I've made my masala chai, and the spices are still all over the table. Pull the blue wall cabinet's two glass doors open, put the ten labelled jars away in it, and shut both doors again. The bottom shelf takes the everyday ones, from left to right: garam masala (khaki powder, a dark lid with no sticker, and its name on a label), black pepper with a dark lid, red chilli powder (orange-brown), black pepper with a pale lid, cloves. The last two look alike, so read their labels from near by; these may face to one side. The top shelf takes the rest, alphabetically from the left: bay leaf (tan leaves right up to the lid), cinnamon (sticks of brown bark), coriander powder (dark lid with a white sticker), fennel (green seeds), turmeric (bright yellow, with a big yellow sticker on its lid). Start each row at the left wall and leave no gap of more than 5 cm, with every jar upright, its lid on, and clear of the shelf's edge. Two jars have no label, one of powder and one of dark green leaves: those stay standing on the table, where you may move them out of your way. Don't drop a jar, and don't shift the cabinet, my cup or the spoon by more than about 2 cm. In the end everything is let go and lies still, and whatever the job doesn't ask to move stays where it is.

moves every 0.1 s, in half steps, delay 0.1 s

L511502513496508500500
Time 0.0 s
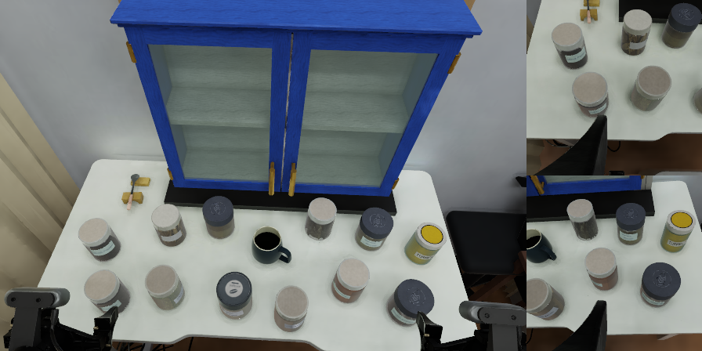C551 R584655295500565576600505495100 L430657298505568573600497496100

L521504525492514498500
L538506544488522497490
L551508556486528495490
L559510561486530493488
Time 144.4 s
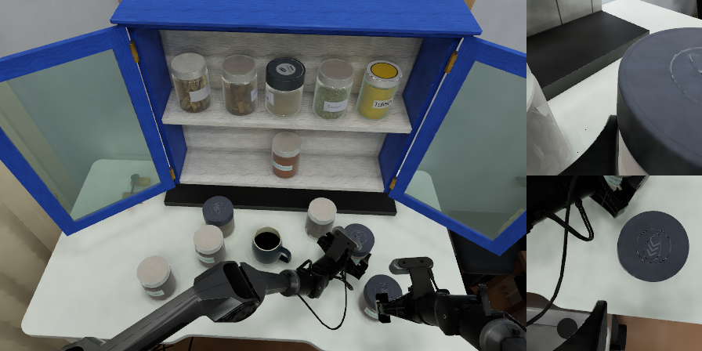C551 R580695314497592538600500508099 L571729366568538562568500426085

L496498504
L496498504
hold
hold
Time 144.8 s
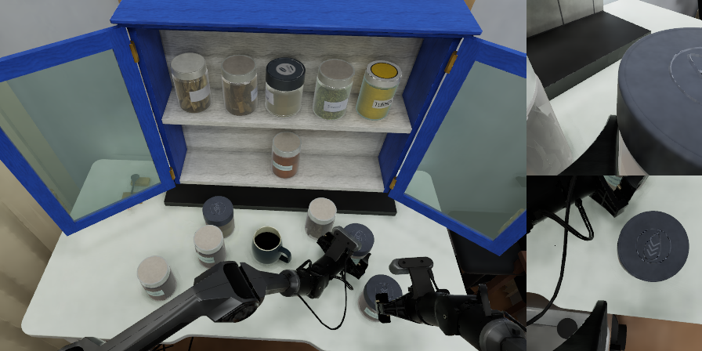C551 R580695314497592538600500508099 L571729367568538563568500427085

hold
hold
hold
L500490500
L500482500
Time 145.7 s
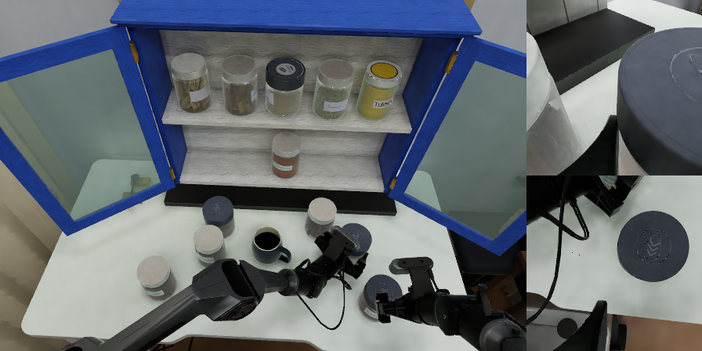C551 R580695314497592538600500508099 L568727366566540563569502427085

L512384501502502494490
L514370499502502494490
L514400499500502494490
L514436497
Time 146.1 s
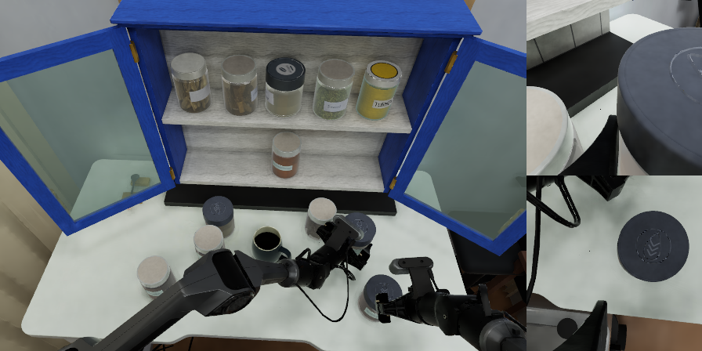C551 R580695314497592538600500508099 L569712368567539564569501428085

L512466493
L510482492
L510480494
L510476496
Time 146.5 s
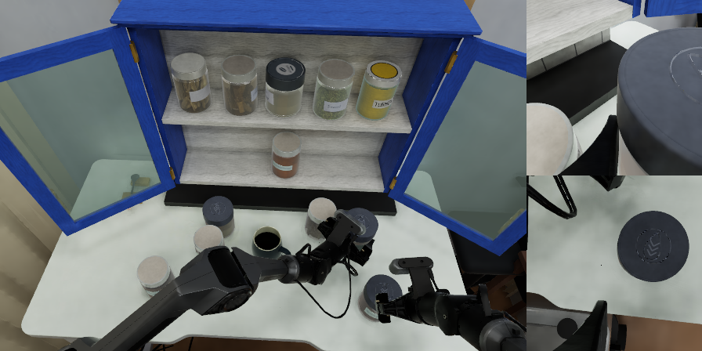C551 R580695314497592538600500508099 L569711367567539563569500427085

L510478498
L508486498
L504494498
L502498498
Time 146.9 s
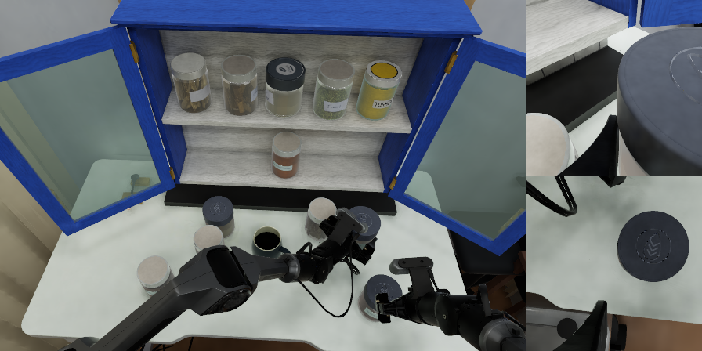C551 R580695314497592538600500508099 L570708367568538563568500427085

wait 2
L487490489500500502490
L473482477496500504490
L458474464494500506490
L448468456494500506490
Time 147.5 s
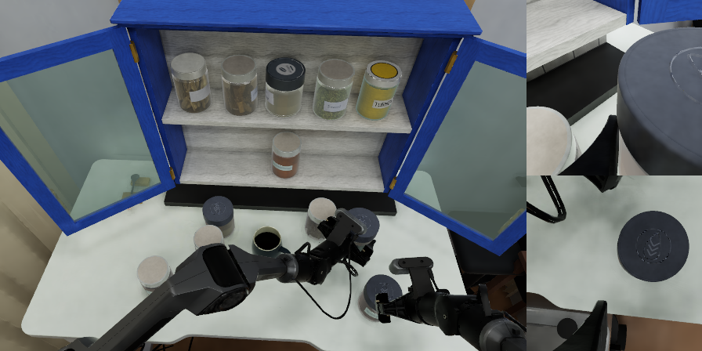C551 R580695314497592538600500508099 L567706364567542561568500427085

L444466453498502508490
L442464453500502508490
L440466453505506512490
L438466455507508514490
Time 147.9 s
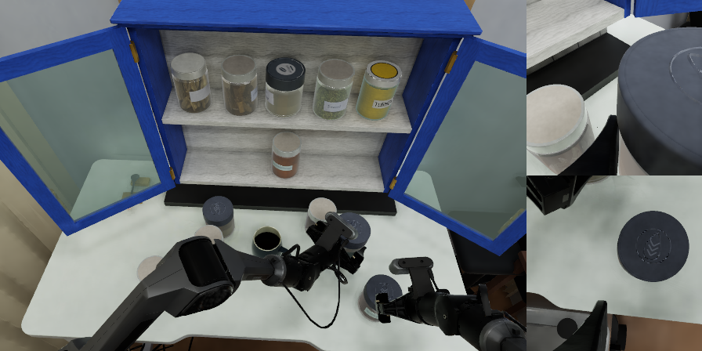C551 R580695314497592538600500508099 L557700355565547560567502426085

L433464471509504512490
L429462487510496510490
R487496517504494500500 L426462512508484502490
R474494535506486500500 L425466530506476494490
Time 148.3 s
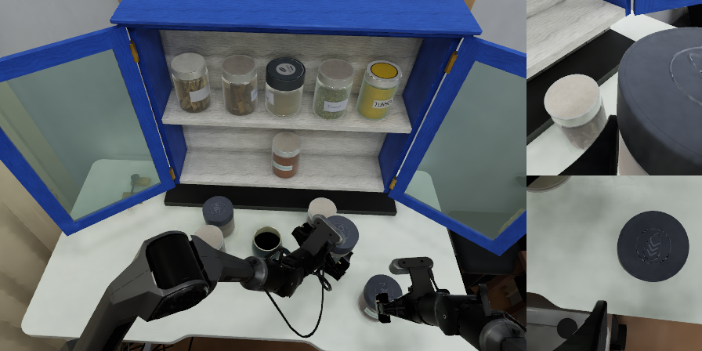C551 R580695314496592538600500509099 L547692351564547561566508425085

R461488556512482501500 L422472542502466490490
R453482572516480501500 L416476548501462488490
R448482577518480501500 L412482550499460488490
R446482577518480503500 L410484550499460488490
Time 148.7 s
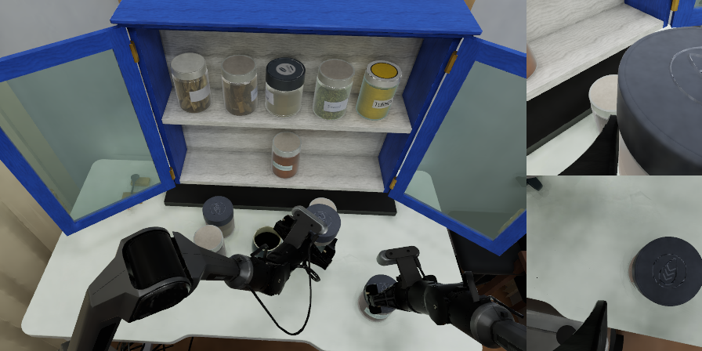C551 R573693323492590542598500520099 L536687357555543572578504438085

R444482575518482503500 L410488548499460488490
R443482573520482503500 L408490547499458486490
R439484569518484505500 L408490547499458486490
R437486567518484505500 L408492547499458488490
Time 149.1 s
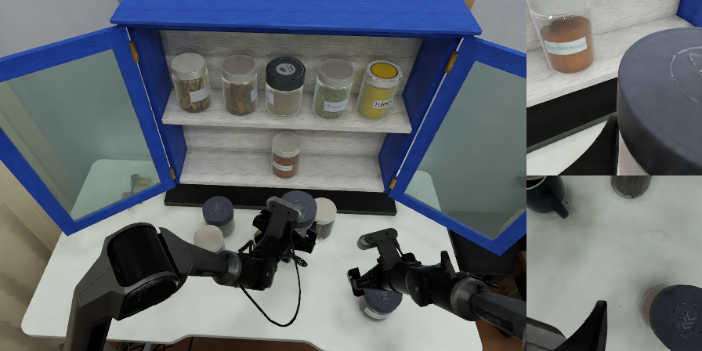C551 R564691334486586548595499530099 L523684364542540582589497455085

R433486565518484507500 L406492547501458488490
R431488561518484507500 L406492545503458488490
R427488558518484507500 L406494543504458490490
R425490554518484507500 L406496543504460492490
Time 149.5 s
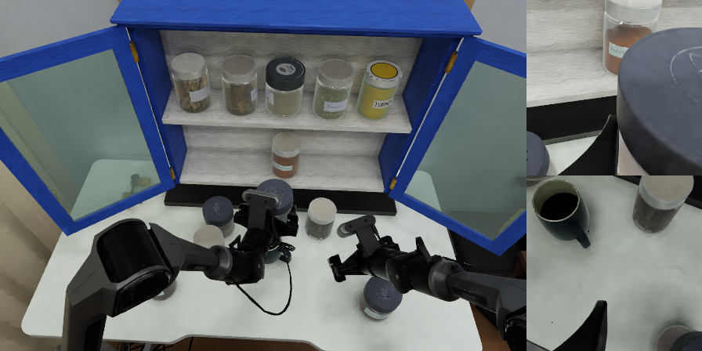C551 R553690342479582553592498539099 L510681371526536589597491475085

R422492550516484507500 L404500541502464496490
R420492548516484507500 L404504539502466498490
R418492544516484509500 L404510539500470504490
R418492540516484509500 L404514537498472506490
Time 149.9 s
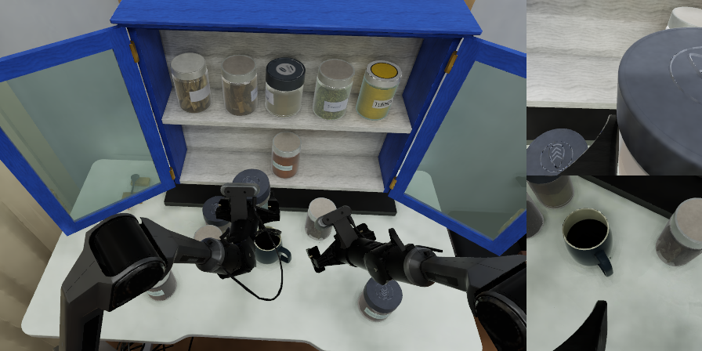C551 R540690349471577557588498548099 L497680377511535593599489493085

R416494534516484509500 L404518537498476510490
R413496530516484509500 L404520535497478512490
R413498524514484509500 L406520535497478514490
R413498522515484511500 L405522533497480514490
